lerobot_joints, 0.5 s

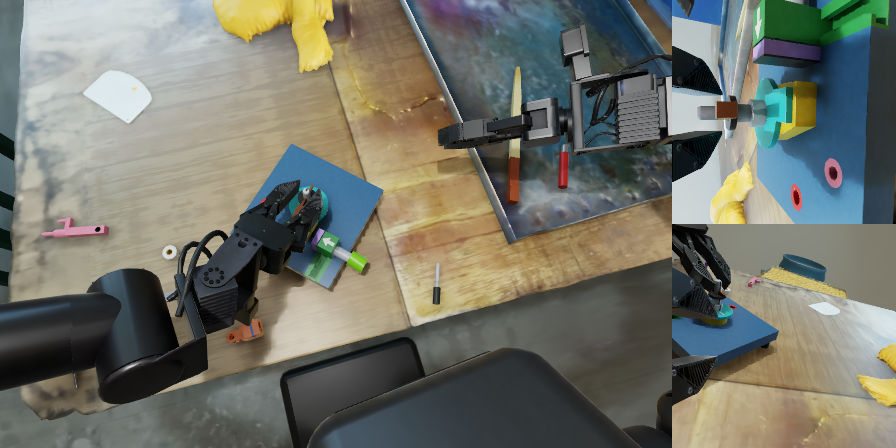R joints 144 -102 -149 -98 -131 60 5, 442 -225 171, 31 82 -48, 18 -55 -82, 35. L joints 56 130 32 -141 -84 12 -37, 421 28 133, 66 -57 -49, 66 76 0, 33. Camera 170 38 709, 31 -8 -95, -25 -97 0
{"right_j1.pos": 144.0, "right_j2.pos": -102.0, "right_j3.pos": -149.3, "right_j4.pos": -97.7, "right_j5.pos": -131.4, "right_j6.pos": 60.1, "right_j7.pos": 4.8, "right_grip.pos": 34, "left_j1.pos": 55.6, "left_j2.pos": 130.0, "left_j3.pos": 32.2, "left_j4.pos": -141.1, "left_j5.pos": -84.5, "left_j6.pos": 12.4, "left_j7.pos": -36.7, "left_grip.pos": 32}

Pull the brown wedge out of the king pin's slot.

{"right_j1.pos": 144.0, "right_j2.pos": -102.0, "right_j3.pos": -149.3, "right_j4.pos": -97.7, "right_j5.pos": -131.4, "right_j6.pos": 60.1, "right_j7.pos": 4.8, "right_grip.pos": 34, "left_j1.pos": 52.6, "left_j2.pos": 129.1, "left_j3.pos": 32.8, "left_j4.pos": -142.4, "left_j5.pos": -81.9, "left_j6.pos": 10.8, "left_j7.pos": -36.1, "left_grip.pos": 33}
